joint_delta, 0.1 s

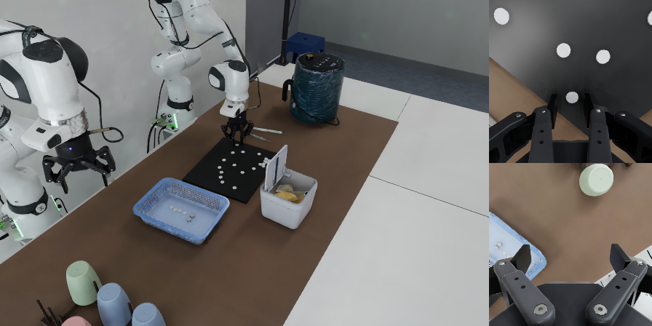R joints 1 -24 -6 -122 -2 99 38, 430 -444 321, 0 0 -100, -66 -75 0, 88. L joints -12 -5 -9 -151 -2 147 24, 404 280 22, 0 1 -100, -66 -75 0, 34. Camera 1109 -836 943, -40 68 -62, 85 52 1

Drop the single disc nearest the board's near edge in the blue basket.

L500498498500496499501499
